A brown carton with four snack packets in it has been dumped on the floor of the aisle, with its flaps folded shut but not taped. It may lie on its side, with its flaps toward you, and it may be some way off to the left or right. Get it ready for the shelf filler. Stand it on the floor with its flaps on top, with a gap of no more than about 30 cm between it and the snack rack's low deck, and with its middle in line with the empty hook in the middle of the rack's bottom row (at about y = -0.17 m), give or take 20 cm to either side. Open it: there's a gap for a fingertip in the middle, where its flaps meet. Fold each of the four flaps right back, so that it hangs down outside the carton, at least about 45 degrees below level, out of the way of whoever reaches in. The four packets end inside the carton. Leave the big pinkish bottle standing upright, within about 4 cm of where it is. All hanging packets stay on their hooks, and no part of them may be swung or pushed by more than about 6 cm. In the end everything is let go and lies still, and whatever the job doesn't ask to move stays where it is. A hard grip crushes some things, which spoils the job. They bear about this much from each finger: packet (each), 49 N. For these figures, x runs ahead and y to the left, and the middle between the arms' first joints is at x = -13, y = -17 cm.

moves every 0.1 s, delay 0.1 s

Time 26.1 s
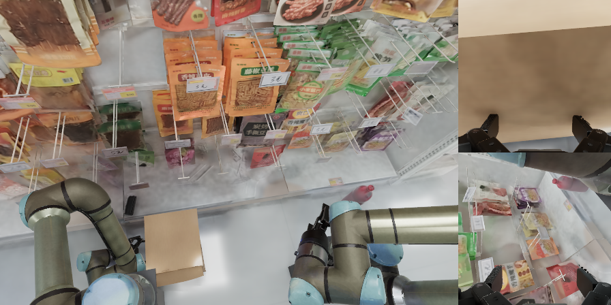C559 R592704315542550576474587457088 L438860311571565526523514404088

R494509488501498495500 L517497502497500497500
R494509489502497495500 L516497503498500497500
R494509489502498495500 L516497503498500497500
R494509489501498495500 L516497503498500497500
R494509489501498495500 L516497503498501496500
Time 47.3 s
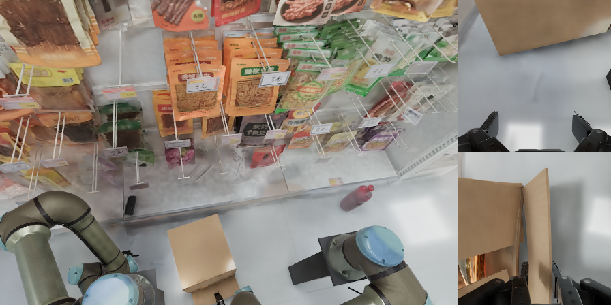C559 R522872263474571566525571434027 L425871295563575521523507403088

R499498507
R499499507500500499487
R499499507500500499487
R499500504500500500488
R499499502500500500493
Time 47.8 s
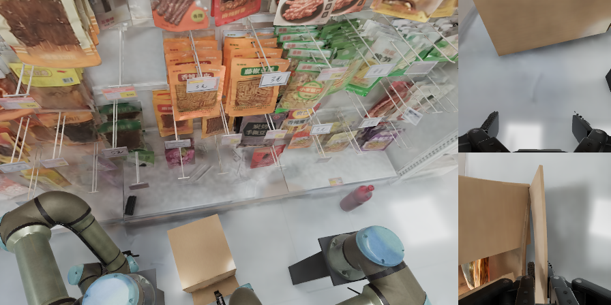C559 R521872266475571566525571434013 L426871295563575521523507403088

R500499501500499500494
R501499501500499500488
R499498501500500500494
R501498500500500500494
R501497500500500500495
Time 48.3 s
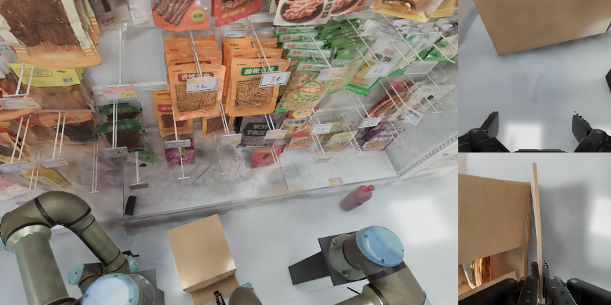C559 R521871266474571566525571434005 L426871295563575521523507403088

R499495498500500500495
R499495498500500500495
R499495498
R500496498
R499496498
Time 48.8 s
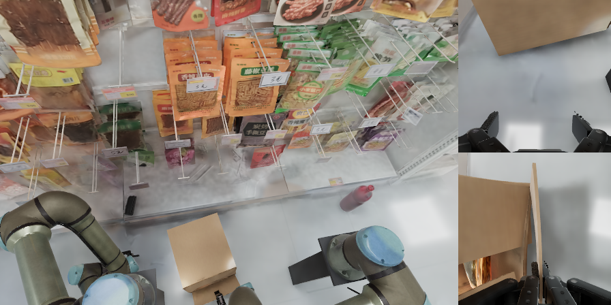C559 R521870266475571566525571434005 L426871295563575521523507403088

R500496497
R499496497
R500496497
R499497498
R500496498
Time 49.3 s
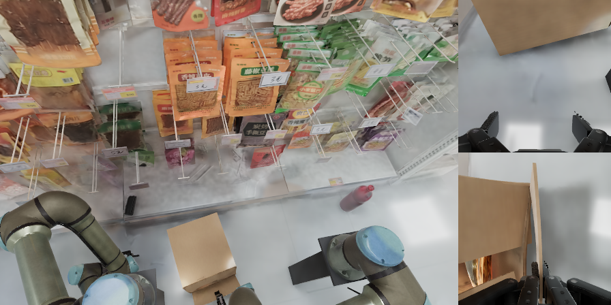C559 R521869266475571566525571434005 L426871295563575521523507403088

R499496498
R499496498
R499497498
R499497498
R499498498
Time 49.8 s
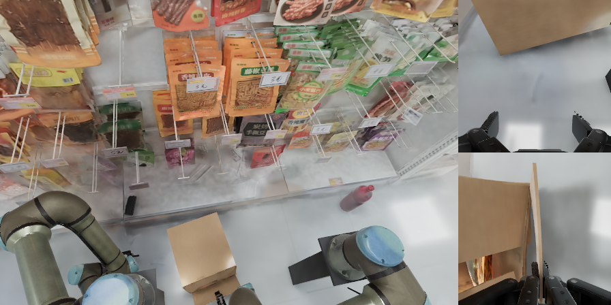C559 R521868265475571566525571434005 L426871295563575521523507403088

R499499498
R499499498
R499499498
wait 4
R501494499
R501488497
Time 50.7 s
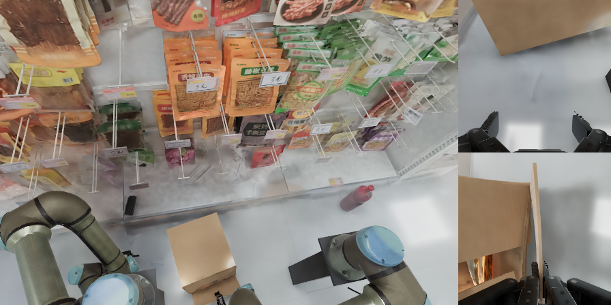C559 R521867265474571566525571434005 L426871295563575521523507403088

R502484496
R501489497
R502489497
R502488497
R503484496
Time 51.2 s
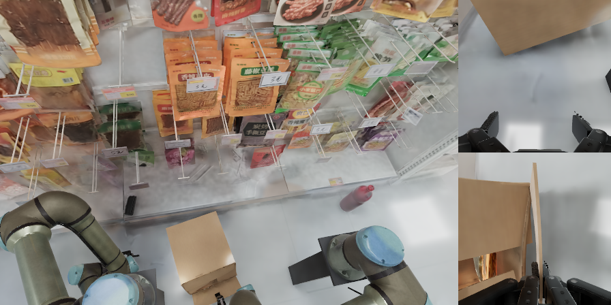C559 R522862263474571566525571434005 L426871295563575521523507403088

R502485496
R502484496
R502485496
R502487497
R502487497
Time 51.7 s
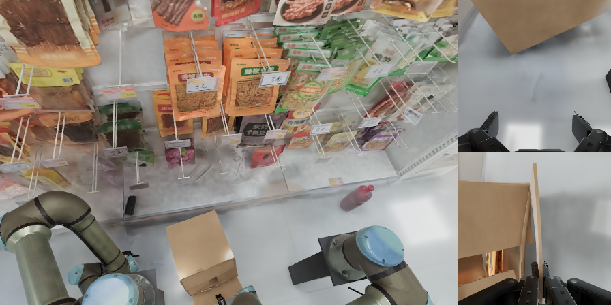C559 R522854262474571566525571434005 L426871295563575521523507403088

R501486497
R502484497
R501484497
R502484498
R501484498
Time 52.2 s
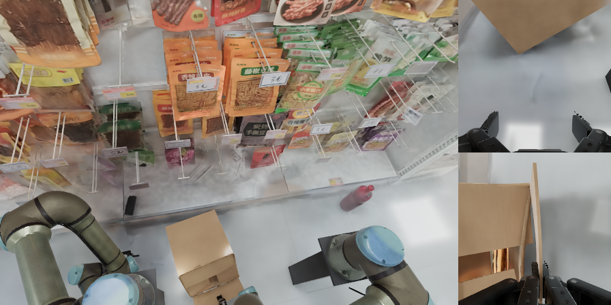C559 R523848260474571566525571434005 L426871295563575521523507403088

R502487498
R501487499
R501486499
R501484500
R501483500
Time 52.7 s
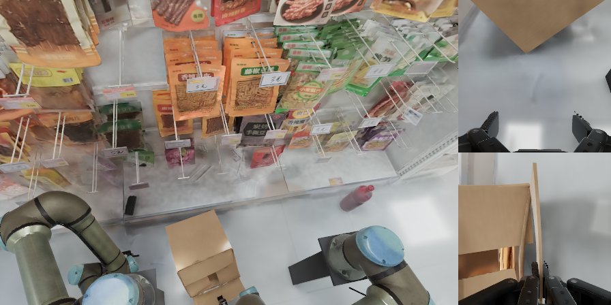C559 R523841260474571566525571434005 L426871295563575521523507403088

R501484500
R500484500
R500487499
R500486500
R500486500
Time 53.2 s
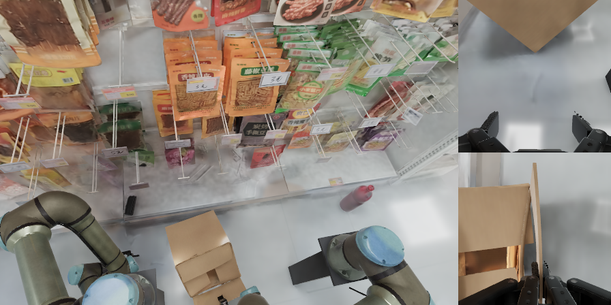C559 R523834259474571566525571434005 L426871295563575521523507403088

R500484501
R500484501
R501483502
R500484502
R500486502
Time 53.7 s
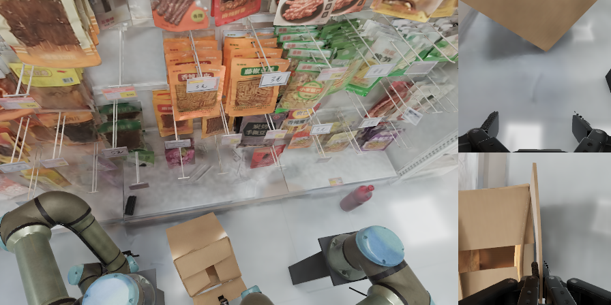C559 R523827259474571566525571434005 L426871295563575521523507403088

R500487502
R500486502
R500484503
R499483503
R500484503
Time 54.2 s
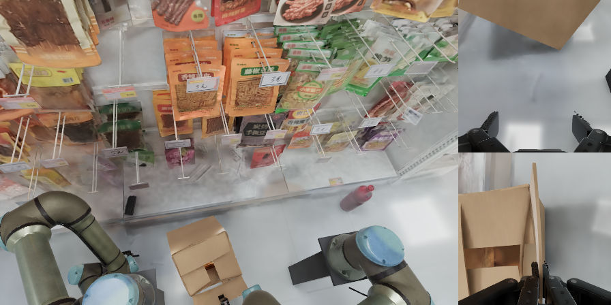C559 R523820260474571566525571434005 L426871295563575521523507403088

R499486502
R499488505
R497489509
R496491512
R495493512
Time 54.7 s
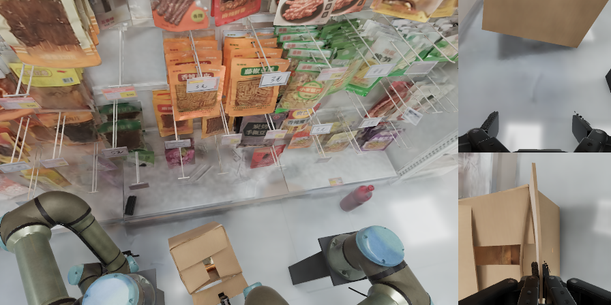C559 R522814262474571566525571434005 L426871295563575521523507403088

R496494512
R496494512
R497496508
R497497508
R497497508
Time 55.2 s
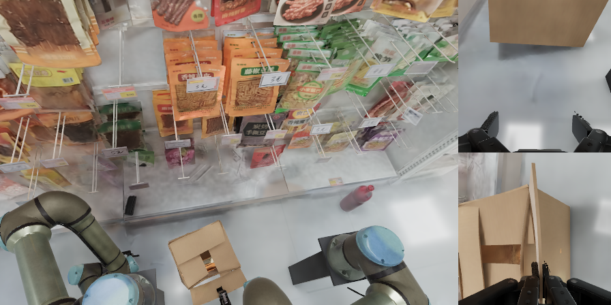C559 R521811266474571566525571434005 L426871295563575521523507403088

R497497508
R498497507
R498497507
R498497508
R498498507
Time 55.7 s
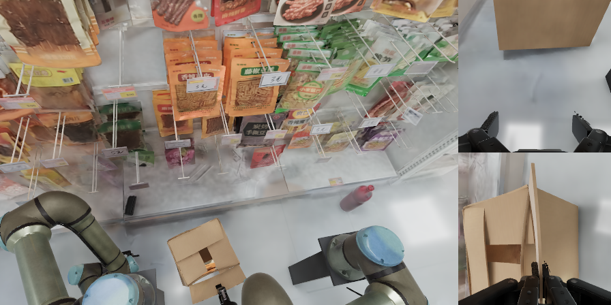C559 R519810269474571566525571434005 L426871295563575521523507403088

R498498507
R498498506
R498498506
R498499505
R499499505
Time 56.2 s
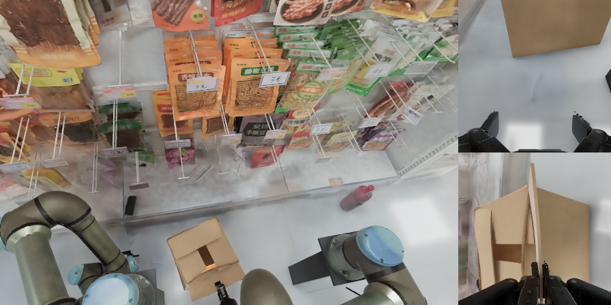C559 R518809272474571566525571434005 L426871295563575521523507403088

R499500505
R500500505
R500500505
R501501505
R501501504
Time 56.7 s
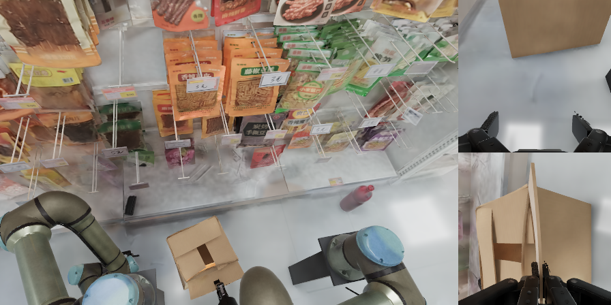C559 R517808273474571566525571434005 L426871295563575521523507403088

R501501504
R502501504
R501501505
R501502505
R501502505
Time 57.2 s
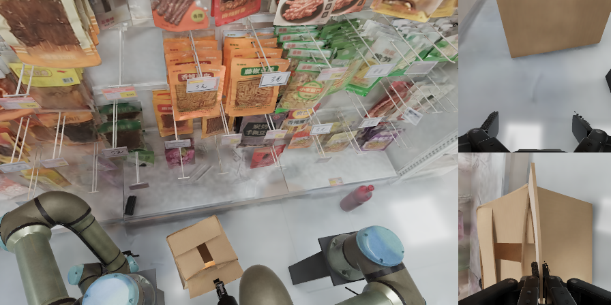C559 R517808274474571566525571434005 L426871295563575521523507403088

R501501505
R501502505
R501502505
R502502505
R502503504
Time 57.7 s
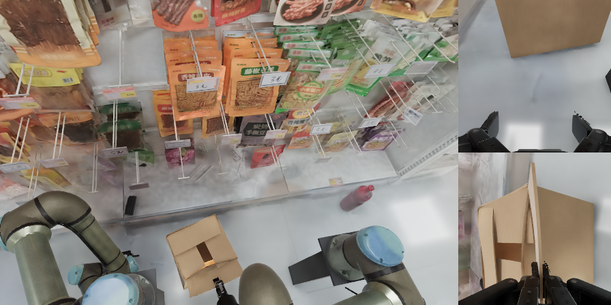C559 R517807275474570566525571434005 L426871295563575521523507403088

R502503504
R502504503
R503504503
R502504503
R503504503
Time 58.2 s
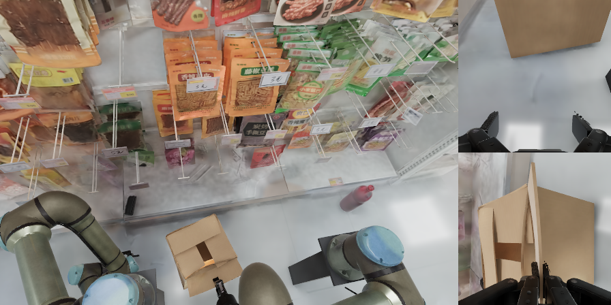C559 R516807275473570566525571434005 L426871295563575521523507403088

R503503503
R503504503
R503504503
R503504502
R503504502
R503504502
R504506498
R506508494
R506508494500500499521
R505505497500500499521
R505507495499500498534
R506509491499500498525
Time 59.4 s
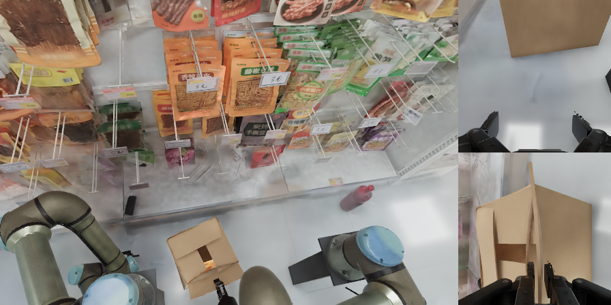C559 R518809273474571566525571434020 L426871295563575521523507403088

R506509490498499498513
R506509490497499498513
R507511489495499497511
R507512488494500496511
R506512488490500495500
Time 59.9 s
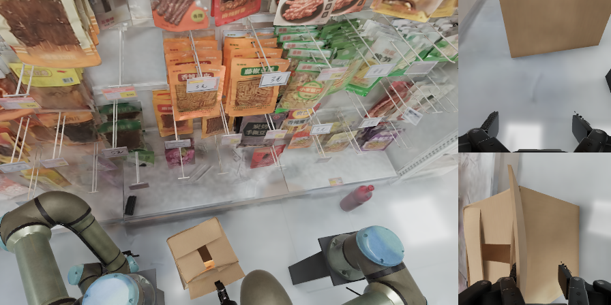C559 R520813268476575562528566431050 L426871295563575521523507403088

R506511489485500494500
R505509491486500494500
R504511493484500494500
R503514493483500493500
R502511497487500494500
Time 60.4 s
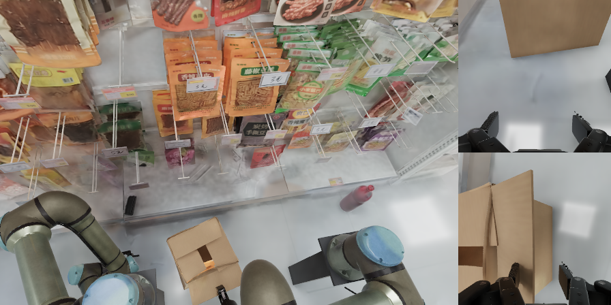C559 R522817263483588544534548419050 L426871295563575521523507403088

R501510499487500494500
R500512502486501494500
R500512503486501494500
R499511505488500495493
R498511508489500495493
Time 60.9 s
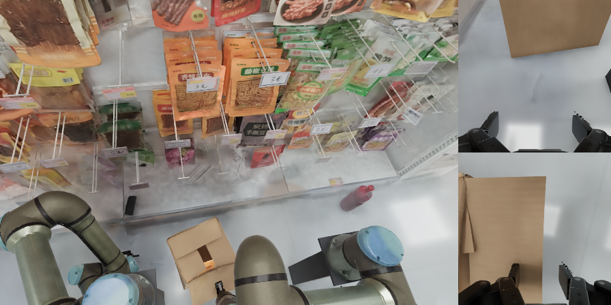C559 R522822263492597524536526410050 L426871295563575521523507403088

R497511509489500496493
R498511510492500496485
R498509512494500497486
R497509514494501497486
R497507512495501498500
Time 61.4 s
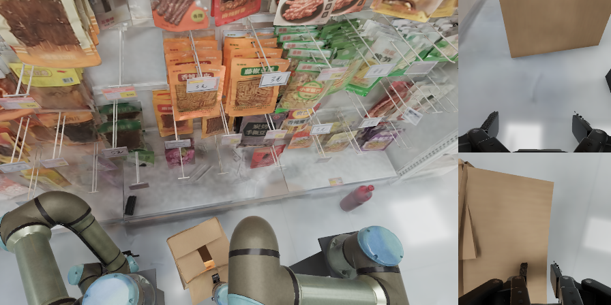C559 R520826267497599511538511408030 L426871295563575521523507403088

R497507513497500498485
R496506514498500499485
R496506516498500499485
R497505513
R497504513499500499486
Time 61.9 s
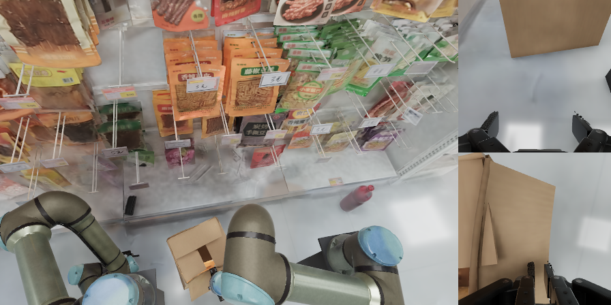C559 R518828273498600506537506407014 L426871295563575521523507403088

R497504514499500499486
R496504516499500499486
R497504512
R500497505
R501491500499500499500
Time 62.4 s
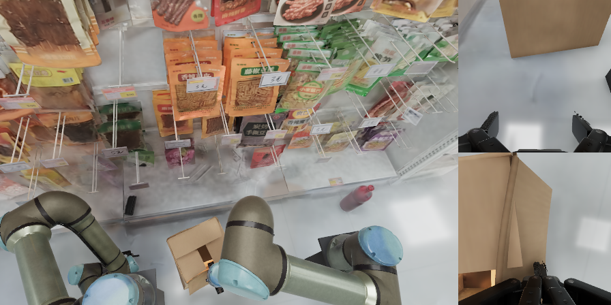C559 R516829278499600505538505407000 L426871295563575521523507403088

R502489499
R502489497498500499500
R502488497498500499500
R502484497497500499500
R502484497
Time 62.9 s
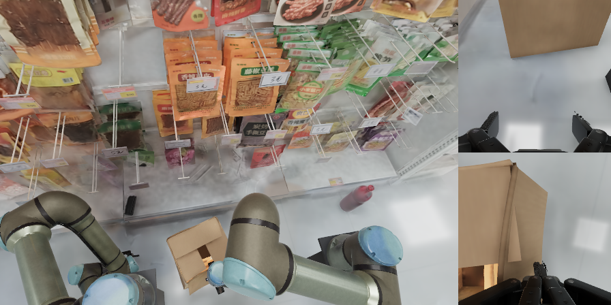C559 R516824277500600502538502407000 L426871295563575521523507403088

R503484497498501499500
R502486496498500499500
R501486498497500499500
R500486500
R500484502498501499500
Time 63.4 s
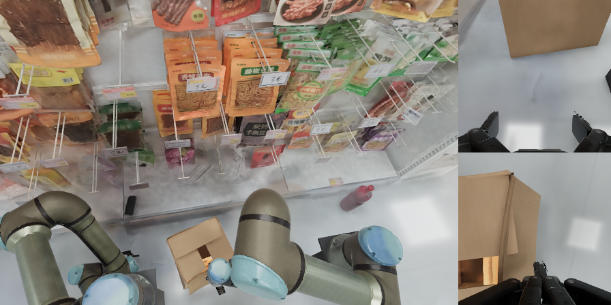C559 R517817276501600499538498407000 L426871295563575521523507403088

R500484502498500498500
R500484503497500498500
R499486502
R500492501
R500498501
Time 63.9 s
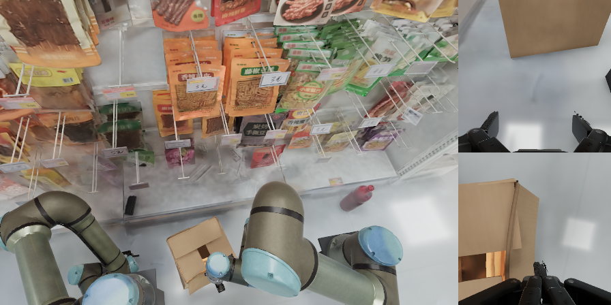C559 R516810277503600496538495407000 L426871295563575521523507403088

hold
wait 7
R487502523505497504500
R465504568517491510500
R459503587522489511500
R475501558515493507500
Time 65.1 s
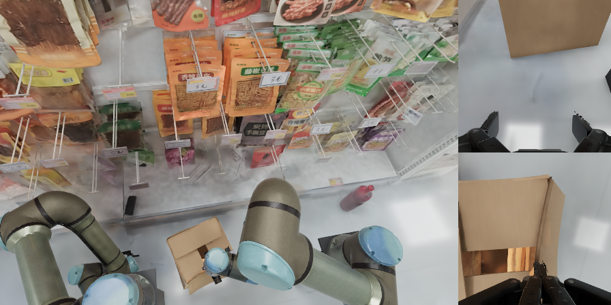C559 R509811290496600507543508410000 L426871295563575521523507403088

R494500518504498502500
hold
hold
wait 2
R499504502502500501500
R497508504504500502500
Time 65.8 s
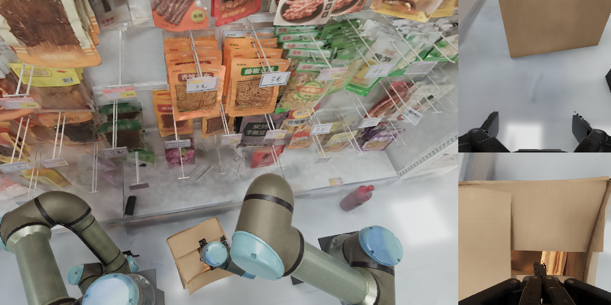C559 R505811300492598515546517413000 L426871295563575521523507403088

R496513506506500503500
R495514506507500503500
R496515506507500503500
R496513506506500503500
R496513506506500503500
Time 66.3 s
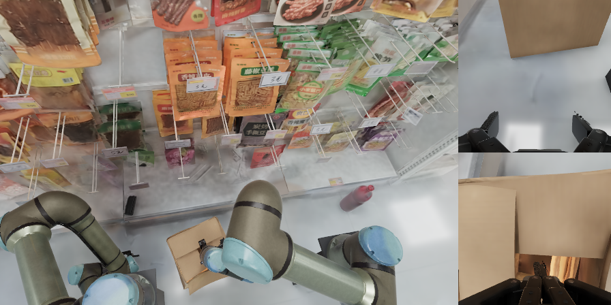C559 R504817303487596524545527415000 L426871295563575521523507403088

R495513507506500503500
R495514507506500503500
R496511506505500503500
R496510506505500503500
R495511507505500503500
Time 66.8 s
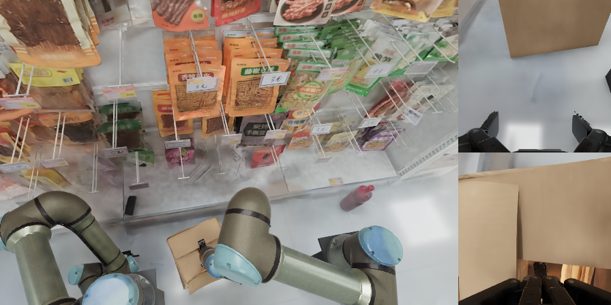C559 R502822306483593533544537418000 L426871295563575521523507403088

R494513509505500503500
R496509506503500502500
R498498504
R499489502
R497483503
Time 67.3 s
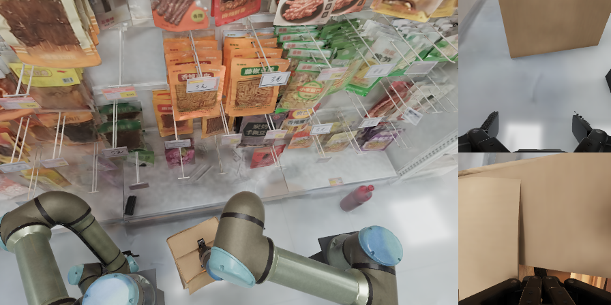C559 R501826309480591537542542420000 L426871295563575521523507403088

R496483504
R496482504
R497483505
R496483505
R496484507
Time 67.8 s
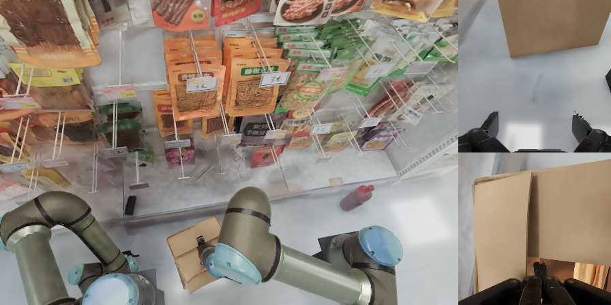C559 R500818310480591537542542420000 L426871295563575521523507403088

R495483507
R495484507
R494484508
R494485509
R494485510
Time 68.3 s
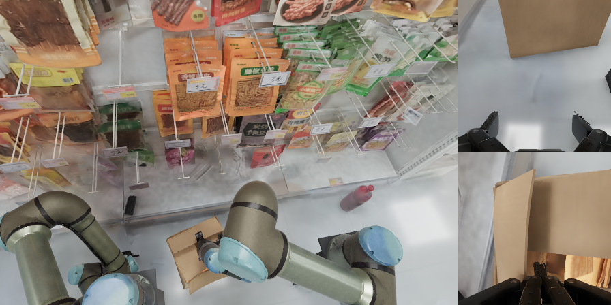C559 R498812313480591537542542420000 L426871295563575521523507403088

R495486509
R494486510
R494487510
R493487511
R493488511
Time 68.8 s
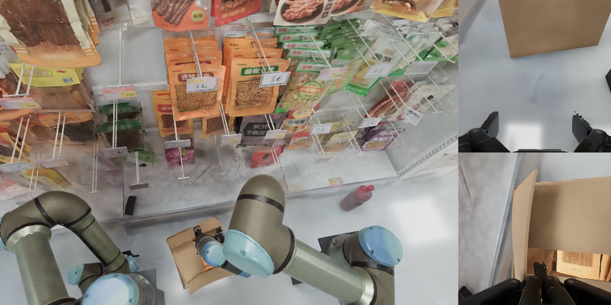C559 R496806317480591537542542420000 L426871295563575521523507403088

R492489512
R492490513
R491490514
R492490513
R492492513
